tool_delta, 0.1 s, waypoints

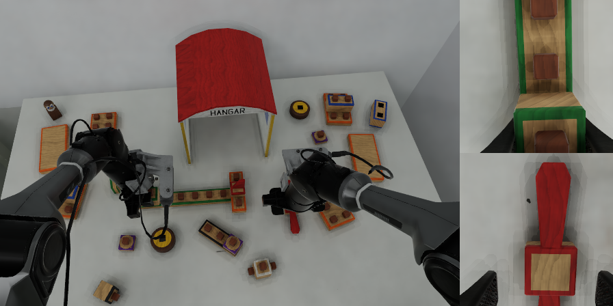R 137 738 299, -1 99 17, 100 0 8, 60. L -183 738 323, 17 99 1, 8 -1 -100, 31. Camera 772, 0 86 51, 100 0 0

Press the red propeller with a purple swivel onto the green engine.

R499502514500500502502 L499502504499500500469
